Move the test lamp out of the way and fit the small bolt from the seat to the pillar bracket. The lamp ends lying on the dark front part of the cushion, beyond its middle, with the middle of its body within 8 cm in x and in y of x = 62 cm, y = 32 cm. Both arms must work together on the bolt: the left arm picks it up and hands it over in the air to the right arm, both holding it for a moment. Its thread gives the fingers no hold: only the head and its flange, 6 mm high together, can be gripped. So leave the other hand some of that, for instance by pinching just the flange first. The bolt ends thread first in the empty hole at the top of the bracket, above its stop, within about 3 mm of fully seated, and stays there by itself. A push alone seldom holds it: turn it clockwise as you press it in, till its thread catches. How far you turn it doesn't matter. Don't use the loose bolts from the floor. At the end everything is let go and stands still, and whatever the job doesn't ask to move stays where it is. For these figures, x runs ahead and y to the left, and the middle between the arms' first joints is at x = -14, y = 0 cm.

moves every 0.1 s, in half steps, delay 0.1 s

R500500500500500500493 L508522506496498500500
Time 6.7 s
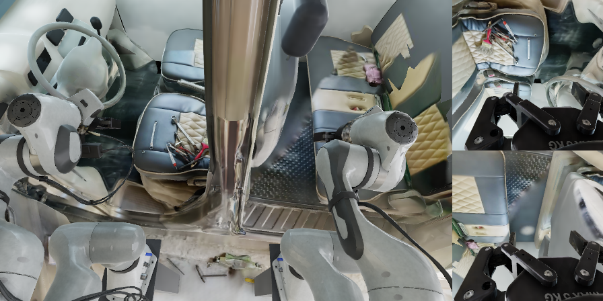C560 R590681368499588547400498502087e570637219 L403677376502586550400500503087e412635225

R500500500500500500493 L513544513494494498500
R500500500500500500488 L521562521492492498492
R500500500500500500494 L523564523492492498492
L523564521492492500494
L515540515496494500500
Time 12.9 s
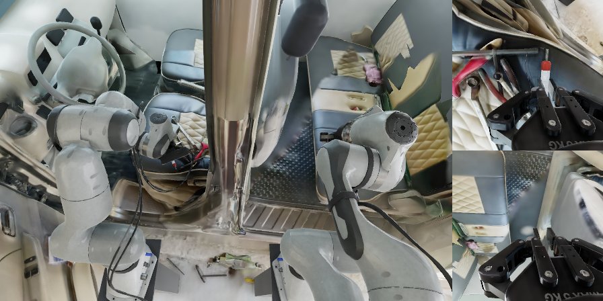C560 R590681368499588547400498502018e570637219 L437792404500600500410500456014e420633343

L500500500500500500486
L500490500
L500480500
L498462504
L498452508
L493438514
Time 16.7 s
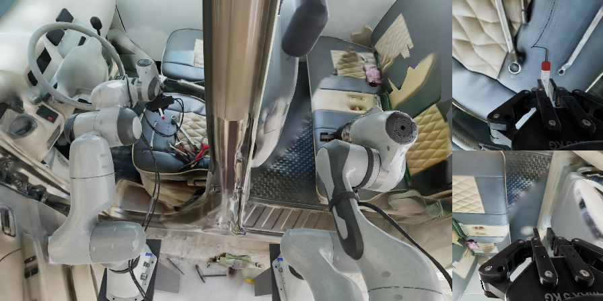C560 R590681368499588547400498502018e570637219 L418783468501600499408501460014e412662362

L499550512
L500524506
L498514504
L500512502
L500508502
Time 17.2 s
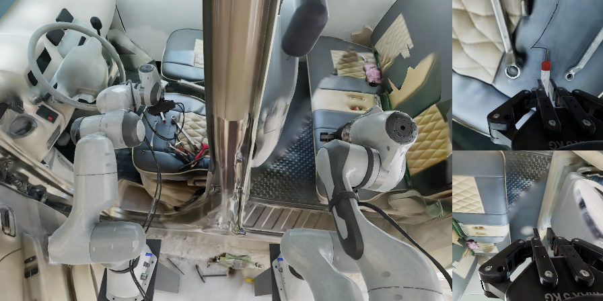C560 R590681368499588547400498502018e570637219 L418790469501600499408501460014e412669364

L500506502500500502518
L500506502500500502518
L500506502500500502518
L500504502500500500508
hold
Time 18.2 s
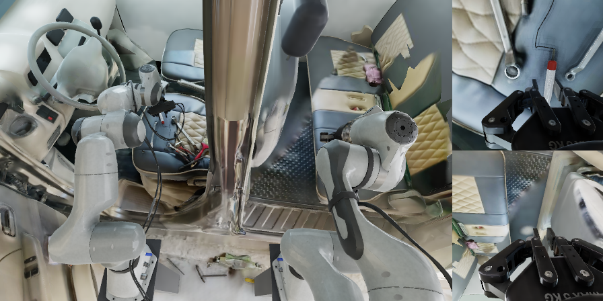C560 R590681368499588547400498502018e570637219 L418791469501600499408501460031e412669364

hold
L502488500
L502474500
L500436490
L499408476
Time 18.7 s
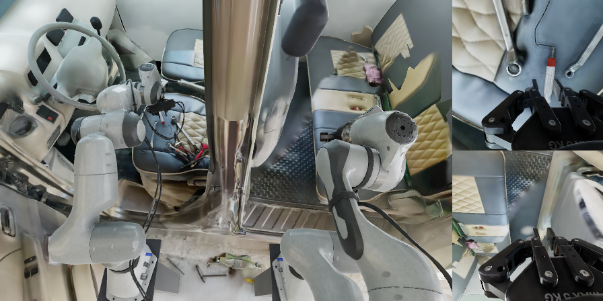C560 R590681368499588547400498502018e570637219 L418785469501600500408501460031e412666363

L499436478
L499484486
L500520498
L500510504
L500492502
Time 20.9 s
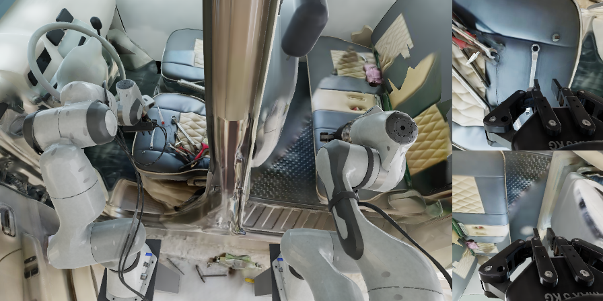C560 R590681368499588547400498502018e570637219 L404778432501600499400500493026e404635345

L481502441500516500500
L488500463502510500500
L493508474
L499514476
L497518472
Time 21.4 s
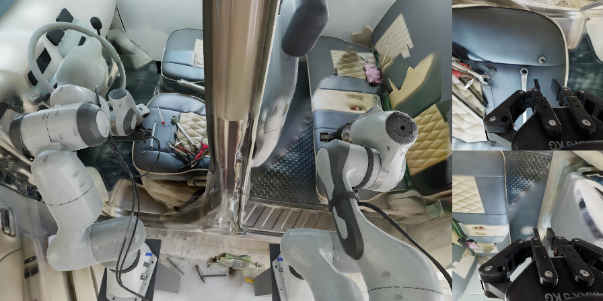C560 R590681368499588547400498502018e570637219 L401780421501600499400501502026e402631340

L495512480
L497508484
L499506486
L497506486
L497506486
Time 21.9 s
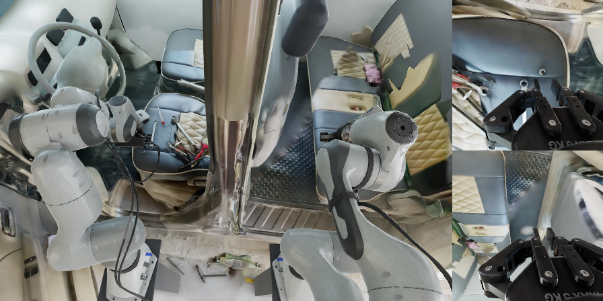C560 R590681368499588547400498502018e570637219 L400783417501600500400501502026e402631340

L497506488500502502500
L498504490
L498502494
hold
hold
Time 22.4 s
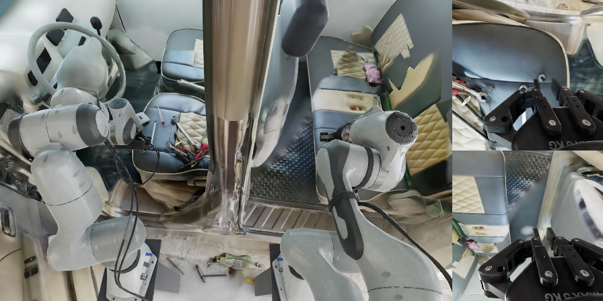C560 R590681368499588547400498502018e570637219 L400784414501600500400501503026e401631340

hold
hold
L500514498502500494492
L500526498505500488492
L500530500505500486494
L502524502502500490500
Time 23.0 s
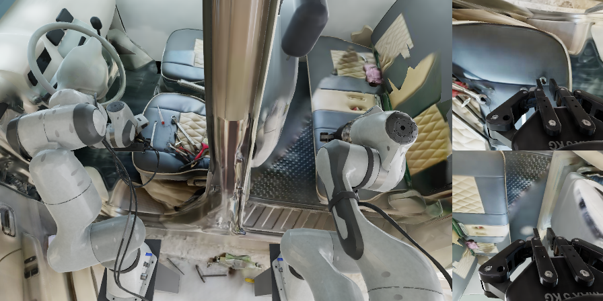C560 R590681368499588547400498502018e570637219 L399787414505600501400505503018e399633341

L508514504502500492500
L506514504502500492500
L500512500502500494500
L500510502
L506508504
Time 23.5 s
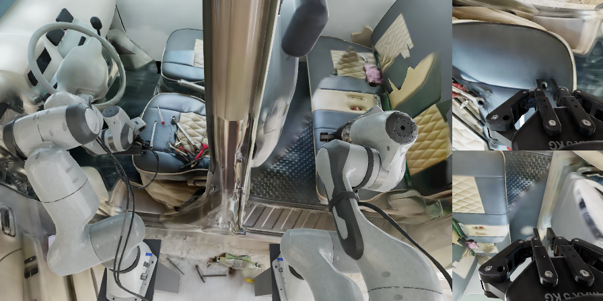C560 R590681368499588547400498502018e570637219 L399791414510599503401510503018e394636342

L504512502
L502516502
L500512502
L500512502
L500512502
L500512502
L500512502
L500512502
L500512502
L500512502
L500512502
L500512502
L500512502
L500512502
L500512502
L498504502
L496496502
L496496502
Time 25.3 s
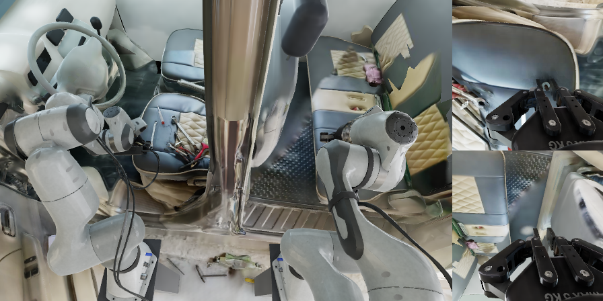C560 R590681368499588547400498502018e570637219 L400792414510599503401510503018e394636343

hold
hold
hold
hold
hold
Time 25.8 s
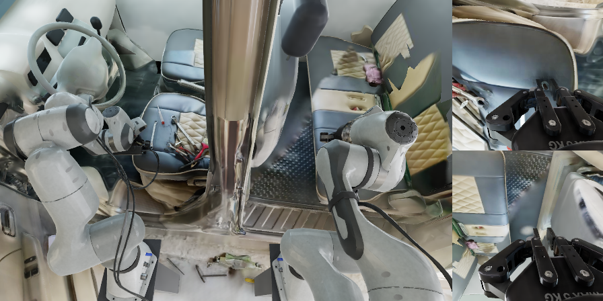C560 R590681368499588547400498502018e570637219 L400791414510599503401510503018e394636343

hold
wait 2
L500502500500500500482
L500502500500500500482
L500502500500500500485
L500502500500500500488
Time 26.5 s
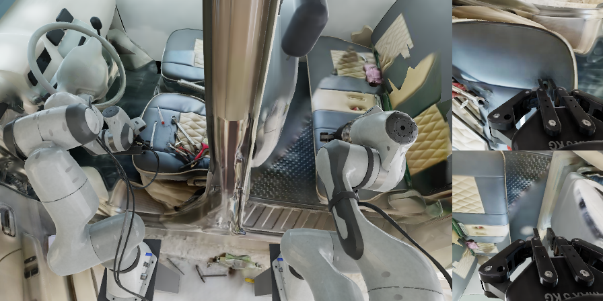C560 R590681368499588547400498502018e570637219 L400791414510599503401510503012e394635342

L500502500500500500488
L500500500500500500488
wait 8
L500492500
L500484500
L500466496
L500452490
L501436484
L501426482
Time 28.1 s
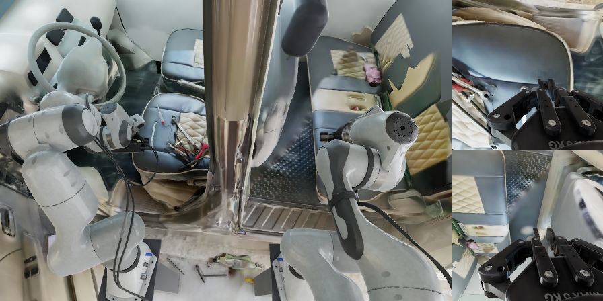C560 R590681368499588547400498502018e570637219 L400782414510599503401510503012e395631338

L501454486
L500486492
L502510498
L500504502
L498498502
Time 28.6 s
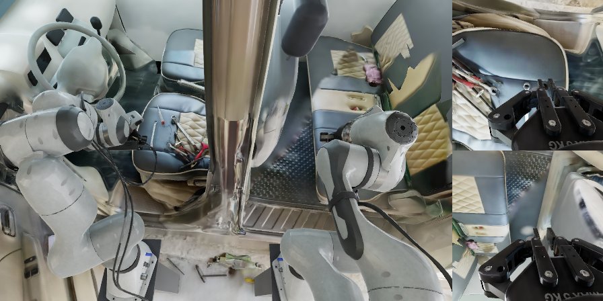C560 R590681368499588547400498502018e570637219 L400777412511599503401511503012e396626333

hold
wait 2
R502498500e500500500
R506496502502496496500e504502498
R516490507504494490500e508504496
R521484511509492486500e514506495
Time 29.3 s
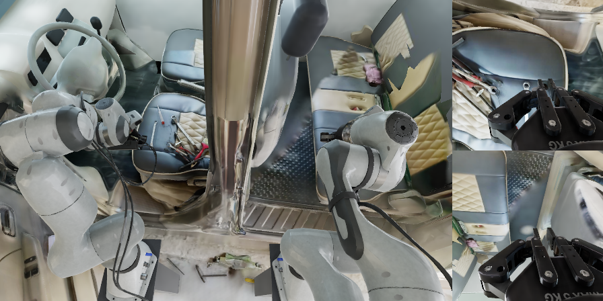C560 R591680368501588548400501500018e571637218 L400776412511599503401511503012e396626332

R525480515511486483500e520508493
R529474515513484479500e524510491
R533470520515482475500e528510491
R531466522515478471500e533512490
R533462524518476467500e536512492
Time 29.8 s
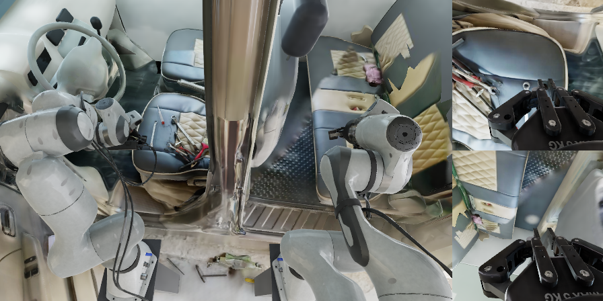C560 R598673372510581558403521487018e576639217 L400776412511599503401510503012e396626333

R531456526518474465500e538514492
R527452525520472461500e543518490
R521450527520470459500e544518492
R515448527522468457500e546520492
R507448526522466455500e548520494
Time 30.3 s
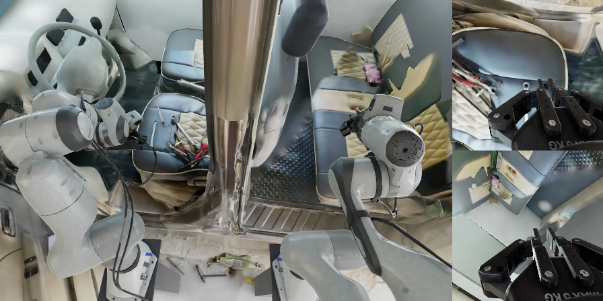C560 R605658380519561577428562470018e586643215 L400776412511599503401510503012e396626333

R497446524522466451500e550522496
R485448519522464451500e552524499
R477450517525462449500e552524499
R469456510525462447500e552526501
R460462506525462447500e552526505
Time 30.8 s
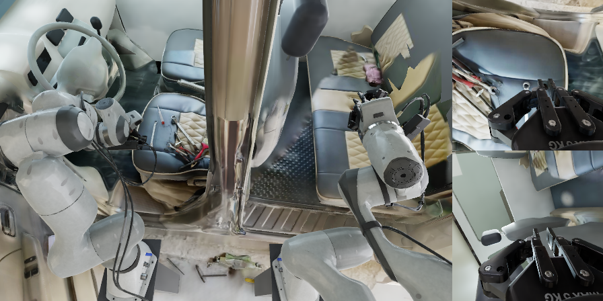C560 R601644385513533594478593470018e599649215 L400777412511599503401510503012e396626333

R450468500525462447500e554528507
R444474493527460447500e554528509
R435486487527460447500e552528511
R433492481527462449500e549528512
R431502475526464451500e549528514
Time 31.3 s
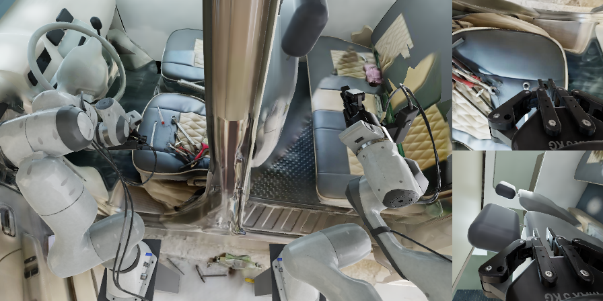C560 R586638383490511599530595493018e610655217 L400777412511599503401510503012e396626333

R430510466528464451500e547530514
R430520460528464453500e545530516
R434526459526464455500e543530516
R436530457526466457500e539528518
R440536453526468459500e535530516
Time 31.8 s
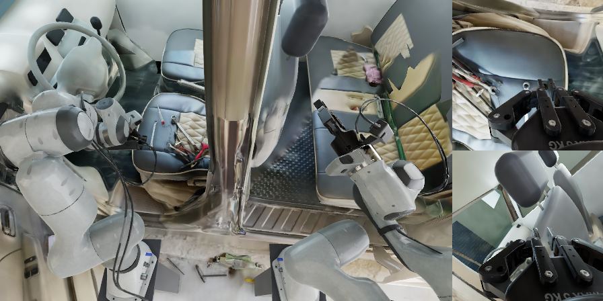C560 R565643372456497590566566535018e622662221 L400777412511599503401510503012e396626333

R444542449526470463500e535534516
R452542450526470467500e533528518
R456544452523472471500e529522517
R464544454521474473500e525520517
R470540458519478477500e523520515
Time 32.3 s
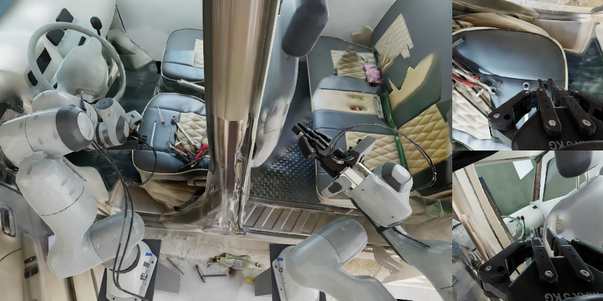C560 R552653359434495575569536563018e629667225 L400777412511599503401510503012e396626333

R478536465517480481500e519516515
R481530471515484485500e517514513
R485526475511488489500e513512511
R491518482506492490500e510510506
R495512490504494494500e506506504
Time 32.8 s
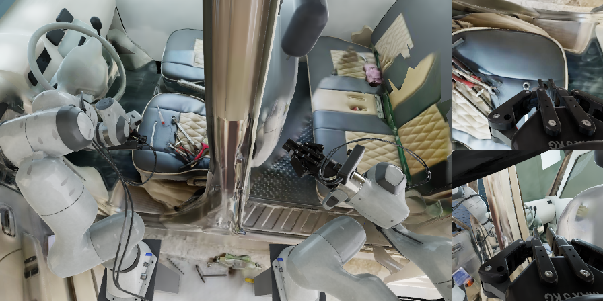C560 R546662350422498563562515577018e633671228 L400777412511599503401510503012e396626333

R500504498e504502504
hold
hold
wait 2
R496498496 L509480488502504496490
R492494492500498500500 L517462479506508492490
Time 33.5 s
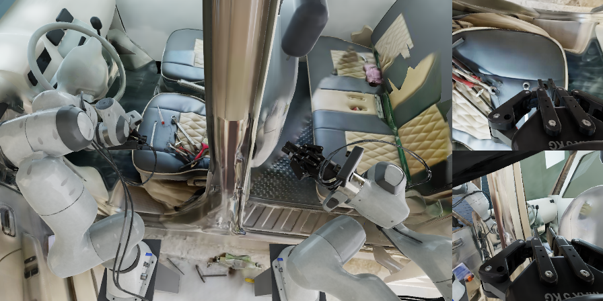C560 R546662350421498562561514578018e634671228 L400776412511599504401511504012e397624330

R489492487502496500500 L524442467509510488490
R491492488502496498500 L524438463509510488490
R489490487502496498500 L528438465509510488490
R490492492 L519458475504506492490
R492494492500498500500 L517458475504508490490
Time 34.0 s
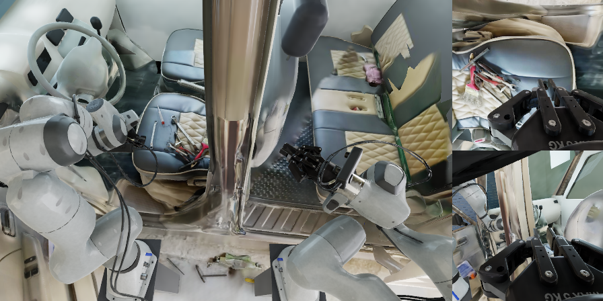C560 R544660347419498559559512580018e634671228 L406761404520598510403518513012e402616317

R491492488500496500500 L521452473509510488490
R489490485 L524436463511510487490
R492492492500498500500 L520456469506508492490
R492494492502496500500 L521458477504508492490
R491492488 L521454475506510490490
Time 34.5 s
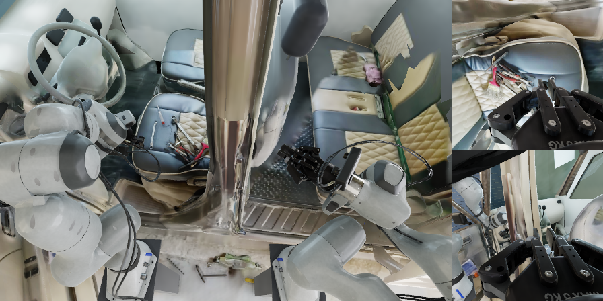C560 R542659345418498557556511582018e633670228 L411750398528595513406525522012e414611303

R489490485502496500500 L526436465511512489490
R491492490 L521454473506508492490
R493494490500498500500 L519462475506506490490
R491492490500496500500 L519456475507510488490
R489490485502496498500 L526436465511512487490
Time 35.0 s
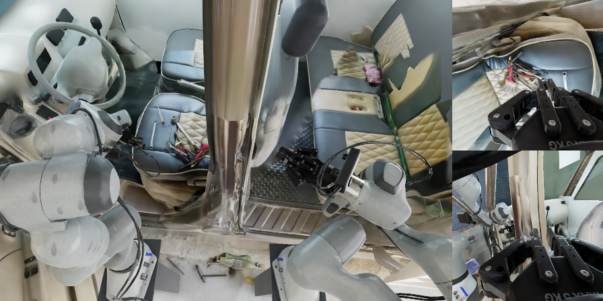C560 R540657342416498554553511584018e634670228 L416738391538591517411532532012e426610290

R492492492 L521454473506508492490
R492492492500498500500e508512504 L519462477506506492490
R491492488500496500500e510514506 L521456475506510490490
R489490485 L528436465511512489490
R492494494502498500500 L519456473506506492490
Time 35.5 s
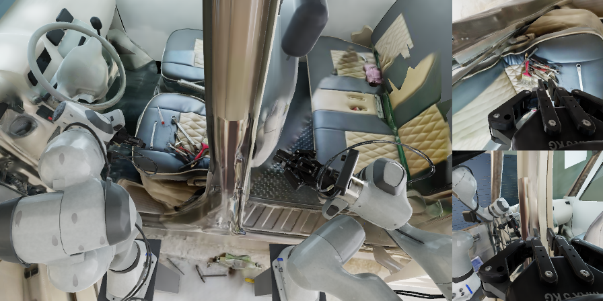C560 R537655339414498551550509586018e634671229 L422724384547586519417536542012e435612276

R492494494502498500500 L519462475506506490490
R491492490502496500500 L523454475509510488490
R489490485 L526436465511512489490
R493492490500498500500 L519458473506508494490
R493492490500498500500e506506504 L519462475504508492490
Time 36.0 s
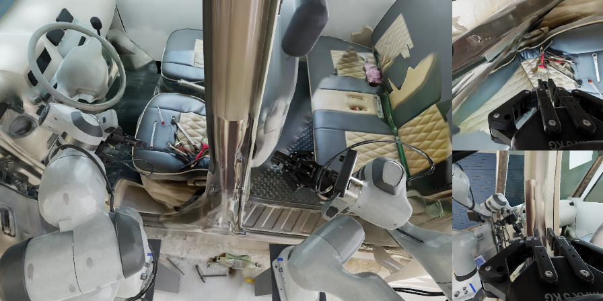C560 R535654337413498549548508587018e636671230 L427712377554581521423539551012e441616263

R491492488502496498500 L521454473507510488490
R489490487502494498500 L528436465511512489490
R494494494 L519460473506508494490
R492494492 L521466473506508492490
R491494490500498500500 L525456471506510490490
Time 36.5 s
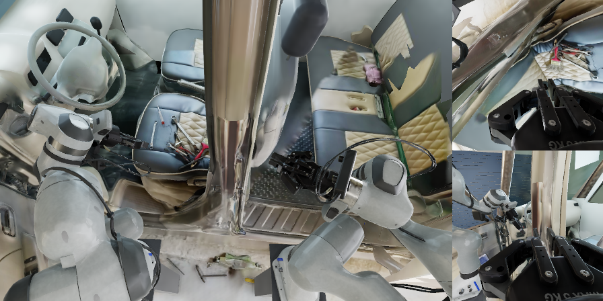C560 R533652334411498546545507589018e637671232 L432701371563575521431541559012e444621252

R489492485502496498500e506506504 L532438464511512489490
R493494490 L523460473506508494490
R492492492 L521468473506508492490
R493492490500498500500 L530460469509510488490e509522472
R489492485500496500500 L538444462511512487490e510532460
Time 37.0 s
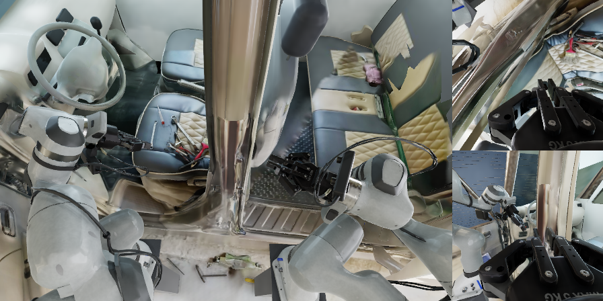C560 R531651331410499543543506590018e637671232 L439688363571567520440543568012e444626244

R493492490 L525464473506508492490
R492492492502496500500 L527468477508510490490
R491490490 L535460472511514487490
R489490487502496500500 L542448462513516483490
R492492492 L527466473508508490490
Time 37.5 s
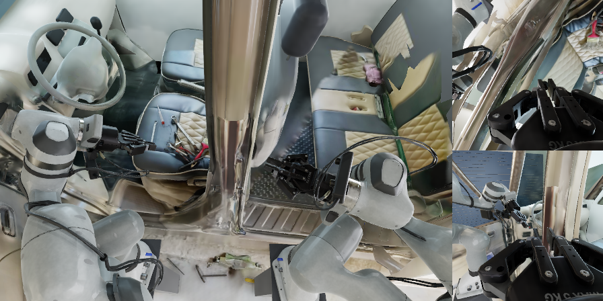C560 R528649328408499540540505592018e639672234 L448677355580558517453542578012e444632236

R492494492500498500500 L529472475508508490490
R491492488502496498500 L540462470511514487490
R489490485 L548452460513516483490
R492492492 L529470475508510490490
R492494492500498500500 L531474474508508490490
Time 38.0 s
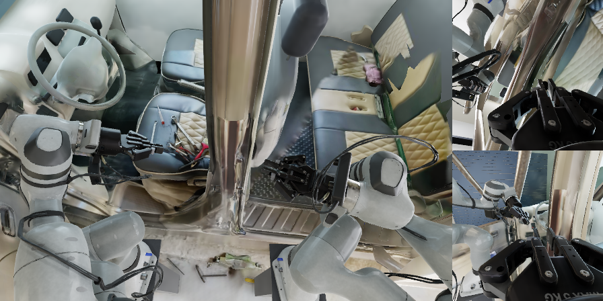C560 R526647326407499537537503593018e640671236 L456668348587548513465539585012e442637229

R491492488500496500500 L540464468511512487490
R489490485502494500500 L548456460513516485490
R492492492 L531472476508510490490
R492492492 L531472476508510490490
R491492490500498500500 L540464468511512487490
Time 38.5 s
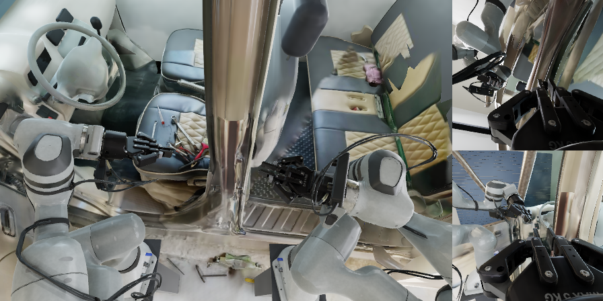C560 R524646323406499534534503594018e641671238 L465660341592538508478535591012e439643223

R489490485500496500500e509504514 L550456458513514485490
R492494492e513506519 L531474476508508490490
R492492492502496500500 L531474476508510490490
R491492490 L540464470511512487490
R489492487502498498500 L552456461513514485490
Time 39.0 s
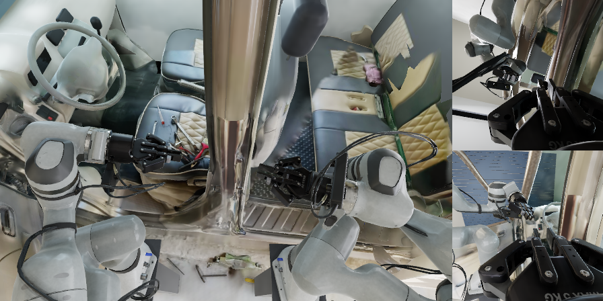C560 R522644321405499530530502595018e643671241 L475650332596526499493528596012e436648218

R492492492 L535474476508508490490
R492494492500496500500 L539480482508510490490
R489492489502494500500e513498525 L551476477513514487490
R485490489502494498500 L564472469513516483490
R482492495 L565482477513514483490
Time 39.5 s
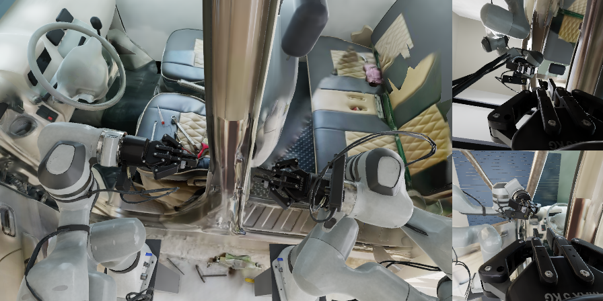C560 R519642318404499527527500596018e644670243 L487642325598515490507518598012e431651215

R482496501 L569490481513516485490
R482498501e509498518 L567494487513514487490
R486498499e511504521 L542494494508508490490
R488498499 L534498496506506492490
R494496502 L534498494508508492490
